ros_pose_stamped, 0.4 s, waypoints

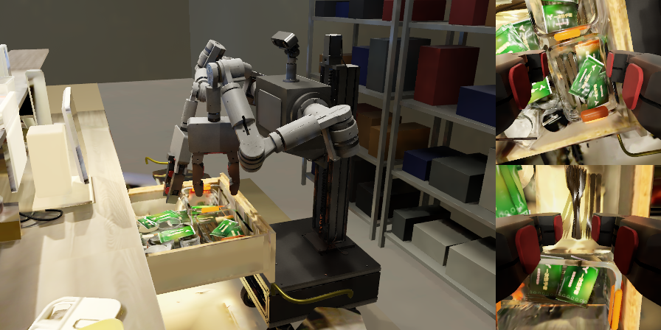R 573 -64 -77, 27 0 -96, -1 -100 -1, 57. L 438 170 30, -7 -21 -98, -95 31 0, 106. Base. Camera 832 1625 676, -31 -89 -34, -94 33 0
right_pose: {position: {x: 0.5729, y: -0.0639, z: -0.0769}, orientation: {x: -0.991, y: 0.006, z: -0.137, w: 0.002}}
right_gripper: {position: 0.0573}
left_pose: {position: {x: 0.4375, y: 0.1695, z: 0.0303}, orientation: {x: 0.583, y: -0.805, z: 0.064, w: 0.090}}
left_gripper: {position: 0.1060}
base: {forward: 0.0000, left: 0.0000, turn_left: 0.000}

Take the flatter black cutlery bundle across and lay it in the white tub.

right_pose: {position: {x: 0.5602, y: -0.0828, z: -0.0286}, orientation: {x: -0.987, y: -0.035, z: -0.155, w: 0.004}}
right_gripper: {position: 0.1060}
left_pose: {position: {x: 0.4377, y: 0.1695, z: 0.0304}, orientation: {x: 0.583, y: -0.805, z: 0.064, w: 0.089}}
base: {forward: 0.0000, left: 0.0000, turn_left: 0.003}
